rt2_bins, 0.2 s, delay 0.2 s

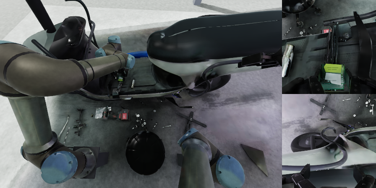R 375 -415 792, 47 0 -88, 1 100 1, 88. L 589 188 383, -28 1 -96, 10 99 -2, 51. Camera 73 2 1131, 45 2 -89, 2 -100 -1

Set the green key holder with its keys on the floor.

0 128 128 128 128 128 128 0 106 128 147 123 115 128 222
